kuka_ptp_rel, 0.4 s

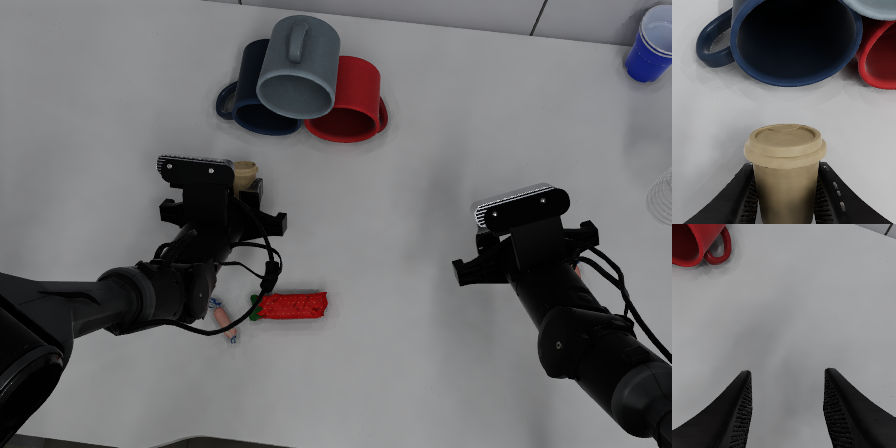R joints 20 100 -43 28 -12 -32, 393 -152 118, 72 23 -65, 39 -91 11, 37. L joints -30 118 -46 -31 -31 5, 420 145 44, 76 -13 -63, -5 -99 14, 28. Camera 105 -9 874, 32 4 -95, 13 -99 0

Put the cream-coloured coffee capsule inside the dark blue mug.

R: PTP_REL {A1 -6.18, A2 -2.22, A3 0.79, A4 -0.03, A5 9.05, A6 -1.02}
R: GRIP(38.3)
L: PTP_REL {A1 -2.92, A2 8.14, A3 -8.73, A4 -8.42, A5 -8.66, A6 8.42}
L: GRIP(16.7)
